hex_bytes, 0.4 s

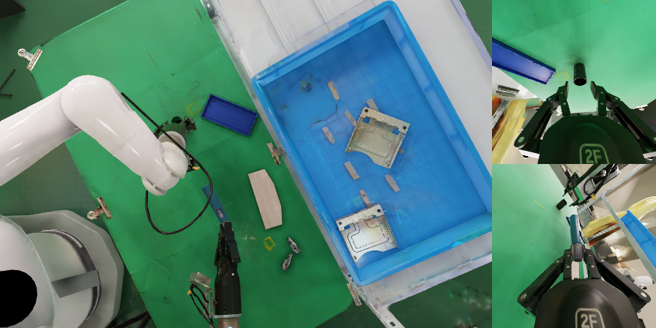R -57 1138 -114, -5 25 97, 52 -82 24, 20. L -208 1181 197, -11 91 39, -97 0 -25, 52. Camera 1256, 0 100 6, 100 0 0

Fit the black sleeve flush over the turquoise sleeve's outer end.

800800800800800800FFF8827FB9698007FC80971A
